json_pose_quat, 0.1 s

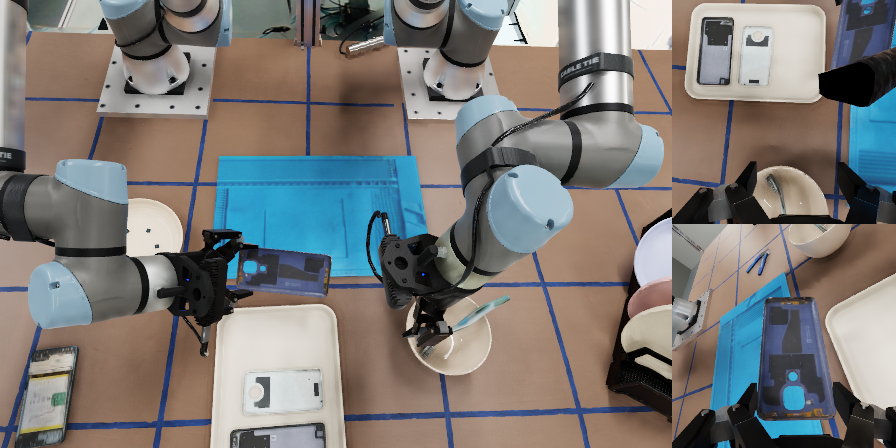R 561 -101 113, -38 63 -67, 82 -12 -57, 76. L 652 144 164, 2 -21 -98, -100 -8 -1, 80. Camera 853 -12 814, -48 7 -88, 4 100 7
{"right": {"position": [0.561, -0.101, 0.113], "rotation": [0.402, -0.747, -0.529, -0.032], "gripper": 0.076}, "left": {"position": [0.652, 0.144, 0.164], "rotation": [0.069, 0.729, -0.676, 0.081], "gripper": 0.080}}

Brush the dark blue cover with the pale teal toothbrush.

{"right": {"position": [0.438, -0.089, 0.194], "rotation": [0.489, -0.764, -0.368, 0.202], "gripper": 0.036}, "left": {"position": [0.637, 0.245, 0.169], "rotation": [0.063, 0.798, -0.592, 0.091], "gripper": 0.040}}
